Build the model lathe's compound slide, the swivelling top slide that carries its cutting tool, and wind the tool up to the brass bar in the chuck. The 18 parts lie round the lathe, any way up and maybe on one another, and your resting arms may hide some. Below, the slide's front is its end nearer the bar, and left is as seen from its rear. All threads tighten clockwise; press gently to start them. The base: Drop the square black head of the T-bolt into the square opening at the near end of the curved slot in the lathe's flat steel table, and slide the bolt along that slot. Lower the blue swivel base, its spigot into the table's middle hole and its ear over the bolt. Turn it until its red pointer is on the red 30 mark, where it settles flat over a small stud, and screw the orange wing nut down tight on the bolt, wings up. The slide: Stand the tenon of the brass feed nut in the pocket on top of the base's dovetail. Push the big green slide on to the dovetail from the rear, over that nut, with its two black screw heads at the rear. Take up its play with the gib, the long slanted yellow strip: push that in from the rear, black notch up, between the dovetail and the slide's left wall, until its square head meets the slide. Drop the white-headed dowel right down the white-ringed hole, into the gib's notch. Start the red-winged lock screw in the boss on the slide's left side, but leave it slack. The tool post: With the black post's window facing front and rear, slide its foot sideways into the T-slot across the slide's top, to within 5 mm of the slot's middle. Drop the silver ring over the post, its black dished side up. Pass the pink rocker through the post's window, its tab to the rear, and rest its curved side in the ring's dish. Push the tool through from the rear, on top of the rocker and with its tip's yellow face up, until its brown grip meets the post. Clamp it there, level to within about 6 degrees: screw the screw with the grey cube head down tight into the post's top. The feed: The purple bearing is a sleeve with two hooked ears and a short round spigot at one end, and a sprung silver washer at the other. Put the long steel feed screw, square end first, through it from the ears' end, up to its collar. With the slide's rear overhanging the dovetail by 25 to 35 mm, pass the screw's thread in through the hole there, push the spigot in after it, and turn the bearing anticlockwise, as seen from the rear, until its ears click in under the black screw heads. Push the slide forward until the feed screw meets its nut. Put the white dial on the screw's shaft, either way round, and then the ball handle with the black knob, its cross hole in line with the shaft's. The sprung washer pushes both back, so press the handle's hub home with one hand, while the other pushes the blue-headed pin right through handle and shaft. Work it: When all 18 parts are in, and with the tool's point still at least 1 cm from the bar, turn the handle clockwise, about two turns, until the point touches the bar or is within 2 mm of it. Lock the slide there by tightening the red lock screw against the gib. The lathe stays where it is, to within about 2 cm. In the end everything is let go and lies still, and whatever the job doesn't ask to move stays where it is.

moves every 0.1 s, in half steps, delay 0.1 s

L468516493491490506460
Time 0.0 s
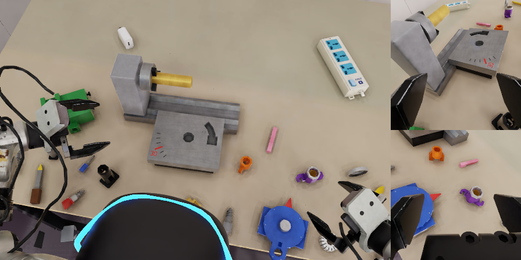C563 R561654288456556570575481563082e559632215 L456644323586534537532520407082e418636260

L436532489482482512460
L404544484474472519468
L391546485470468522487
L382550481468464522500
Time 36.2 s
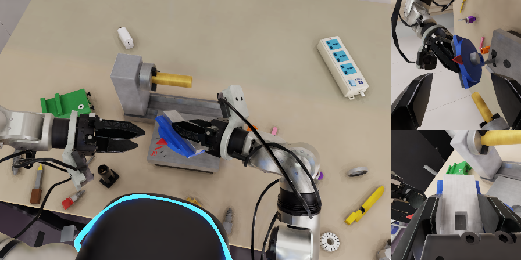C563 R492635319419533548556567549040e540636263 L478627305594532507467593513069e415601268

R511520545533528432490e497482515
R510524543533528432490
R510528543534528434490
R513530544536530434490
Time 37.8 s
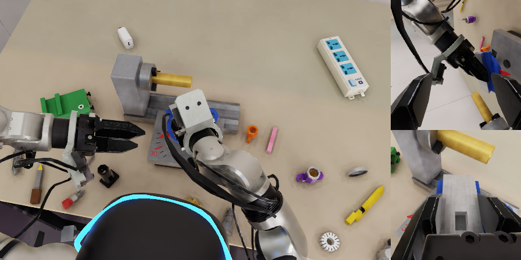C563 R494646330468552579592497540040e535636265 L478627305594532507467593513069e415601268

hold
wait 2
R502512500
R502522500498498500490
R500520500
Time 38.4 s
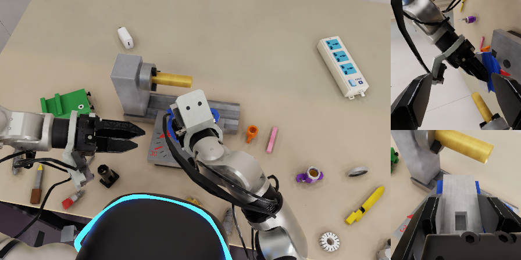C563 R494647330468552579592497539040e535636265 L478627305594532507467593513069e415601268

R500518500
R500516500
R502516500
R501516498
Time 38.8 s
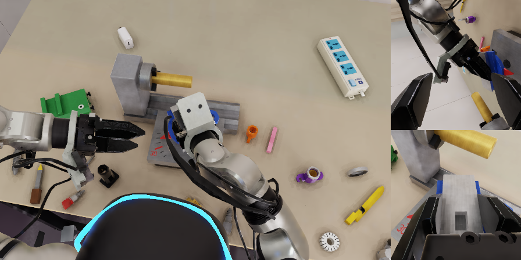C563 R494649331468551580592497539040e536637264 L478627305594532507467593513069e415601268

R501518498
R501520498
R501522498
R503526497
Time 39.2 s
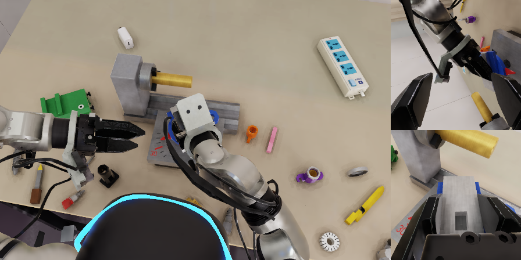C563 R494650331467550580592497540040e536637263 L478627305594532507467593513069e415601268

R503530497
R505526497
R505524495494500499490
R507520494494502499490
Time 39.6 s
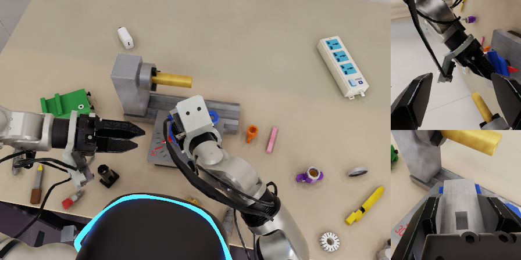C563 R493651331466550580592497540040e536638263 L478627305594532507467593513069e415601268

R507520494493502498490
R507518494493500498490
R501506498
hold
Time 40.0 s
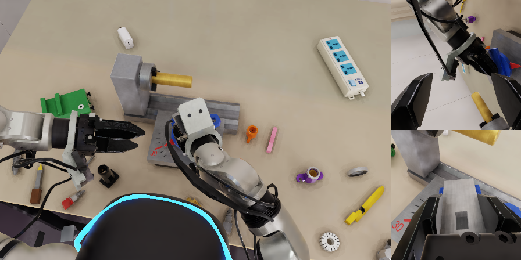C563 R494654330467552579592498539040e536638262 L478627305594532507467593513069e415601268

hold
hold
hold
R498504500508502506490
R499506502513502513490
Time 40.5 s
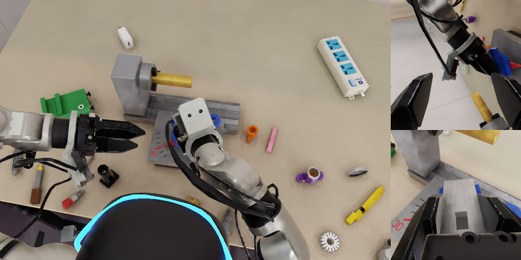C563 R494654330467552579592499540040e536639262 L478627305594532507467593513069e415601268

R499502504521502518490
R499502504522502515490
R499496504517502510490
R499492504511500504490
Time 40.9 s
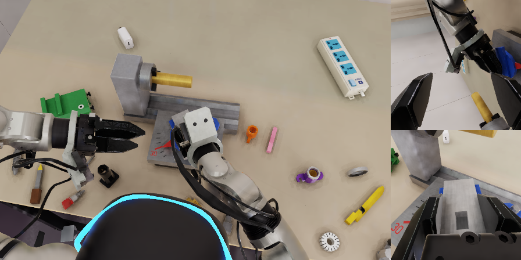C563 R494656330464542583592504538040e537642258 L478627305594532507467593513069e415601268

R499492502
R499494502
R499496502
R500496502
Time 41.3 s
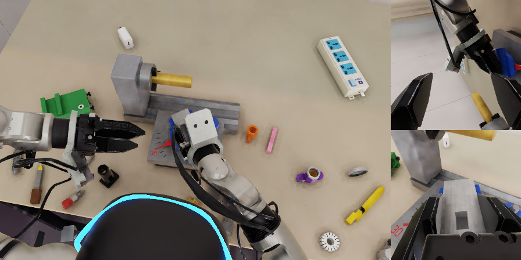C563 R494656331463540584592504538040e537643257 L478627305594532507467593513069e415601268

R500496502
R500496500
hold
hold
hold
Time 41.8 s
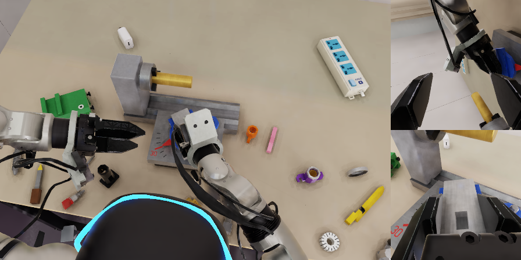C563 R494655331463539584592504539040e537643257 L478627305594532507467593513069e415601268

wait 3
R502502501503502505490
R503504503506502509490
R503506503506502507490
R502510501
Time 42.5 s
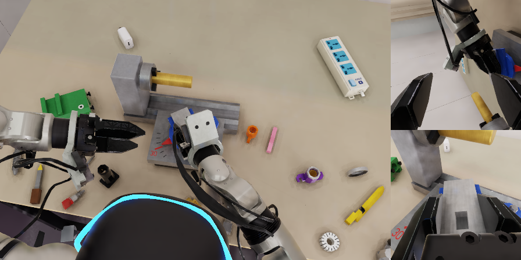C563 R494655331462535586592506538040e537644256 L478627305594532507467593513069e415601268

R502510501
R502512501
R505516503
R504520501
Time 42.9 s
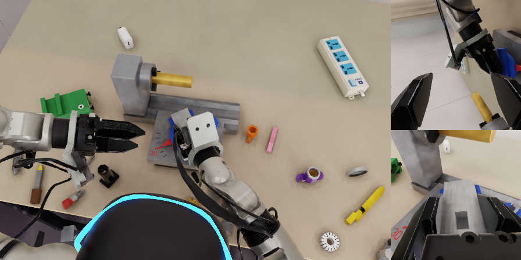C563 R493656331462534586592506539040e537645255 L478627305594532507467593513069e415601268

R504518501
R506514501
R504512501
R504512501
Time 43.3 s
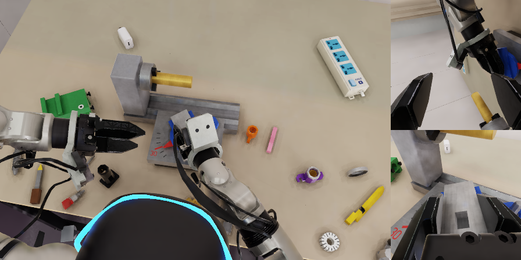C563 R493656331462533586592506539039e537645255 L478627305594532507467593513069e415601268

R506512501
R506512501
R506512501
R506512501
R506512501
R506512501
R506512501
R506512501
R506512501
R505504505
R504496507
R508498508
R510500508
R510500506
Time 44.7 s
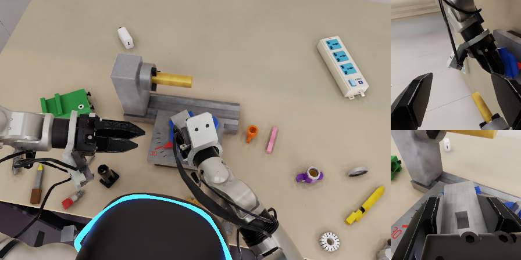C563 R493657331462535586592506539039e537645255 L478627305594532507467593513069e415601268

R512500505
R512500505
R511500504
R511500502
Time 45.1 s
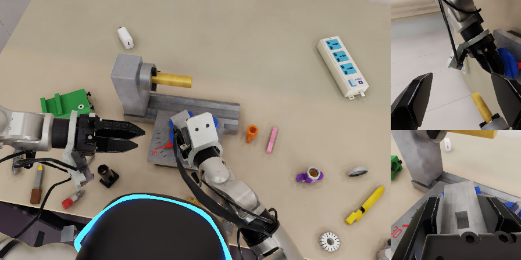C563 R493657331461535585592506539039e537645255 L478627305594532507467593513069e415601268

R508500500
R506502501
R504502501
R503502503
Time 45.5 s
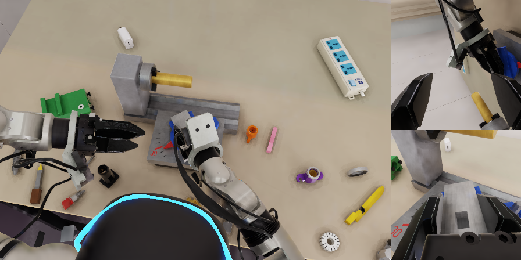C563 R493657331461535585592506539039e537645255 L478627305594532507467593513069e415601268

R501504504
R503504505
R506506507
R506506507
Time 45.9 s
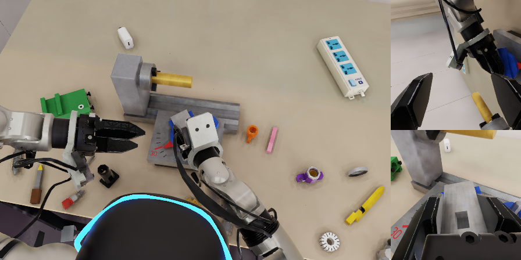C563 R493656331462534586592506539039e537645255 L478627305594532507467593513069e415601268

R508508508
R510510506
R509508504
R509510502
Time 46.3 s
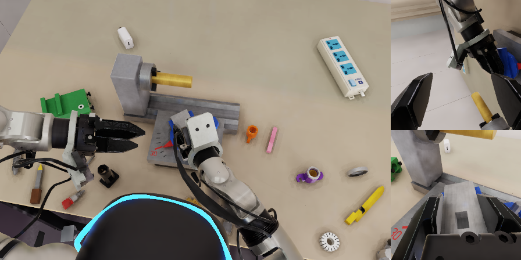C563 R493656331461534586592507539039e537645255 L478627305594532507467593513069e415601268

R509512502
R509512502
R507512502
R507512502
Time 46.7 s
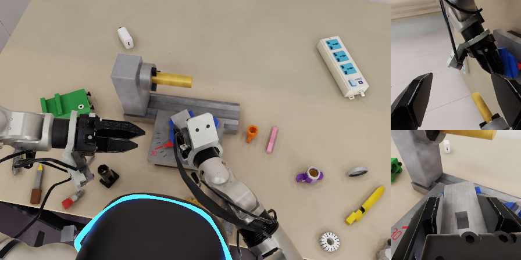C563 R493656331461533586592506539039e537645255 L478627305594532507467593513069e415601268

R509512504
R509512504
R507512502
R507510502
R507512502
R509512504
R509512504
R507512502
R507510502
R509510502
R509500502
R509490502
R507490502
R507490504
R505490505
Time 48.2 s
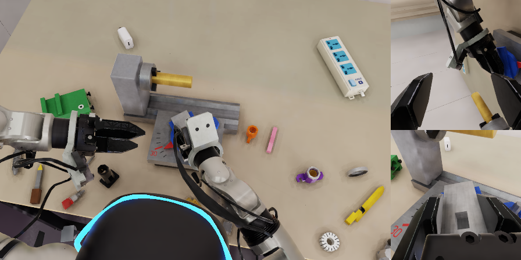C563 R493657331461536585592506539039e537644255 L478627305594532507467593513069e415601268

R505490505
R505490505
R505490505
R505490505
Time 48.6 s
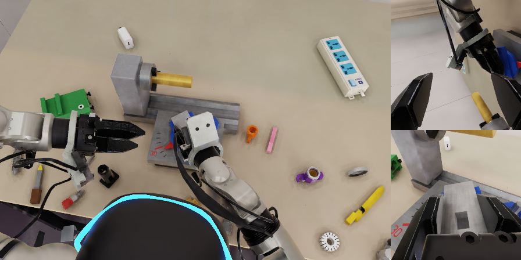C563 R494657331462536585592506539039e537644255 L478627305594532507467593513069e415601268

R503492505
R503492505
R503492505
R503492505
R503492505
R503494505
R503494503
R503494503
R503494503
R503494503
R503494503
R503494503
R503494503
R503494503
R503492503504502507490
R503492503506502517490
R505490503508502525490
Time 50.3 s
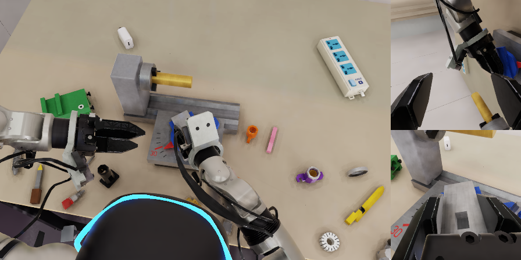C563 R494656331461535585592508539039e537645255 L478627305594532507467593513069e415601268

R505492503508502525490
R502496501507502521490
R502500501507502519490
R500504500503500512490
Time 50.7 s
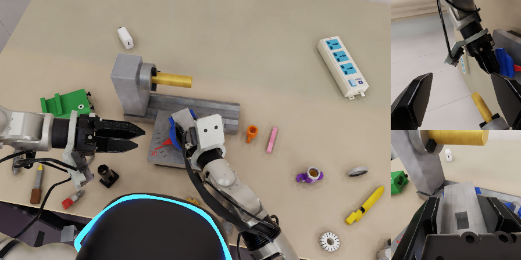C563 R494654331459524588591520537039e537646252 L478627305594532507467593513069e415601268

R500510500
R498516499498498500463
R481550482485490497482
R481556480485490497500
